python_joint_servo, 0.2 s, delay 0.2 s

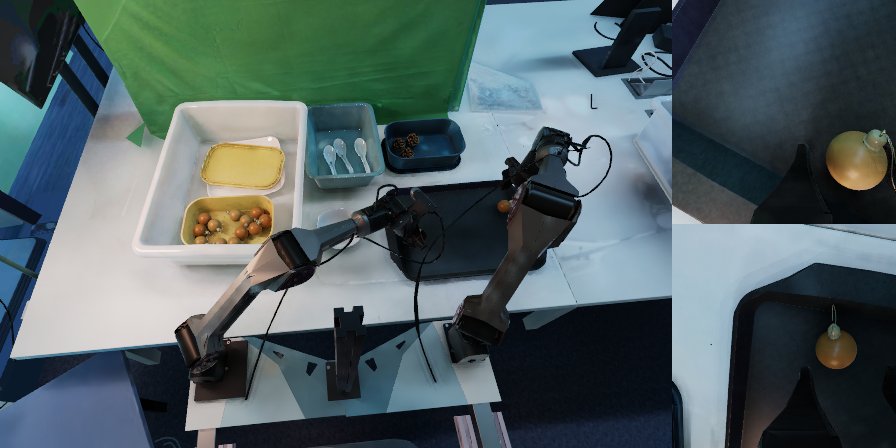R joints -31 114 -89 2 66 46, 355 -510 81, 5 -4 -100, -98 -20 -5, 51. L joints -62 141 -121 1 48 -1, 283 -225 29, 21 -40 -89, -87 -49 1, 51. Camera -179 15 893, 51 -3 -86, -7 -100 -1
right.servo_j([-0.549, 1.984, -1.554, 0.039, 1.144, 0.808])
right.gripper.move(0.051)
left.servo_j([-1.081, 2.457, -2.119, 0.011, 0.833, -0.020])
left.gripper.move(0.051)

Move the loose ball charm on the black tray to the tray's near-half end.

right.gripper.move(0.052)
left.servo_j([-1.059, 2.245, -1.960, 0.031, 0.897, -0.085])
left.gripper.move(0.052)
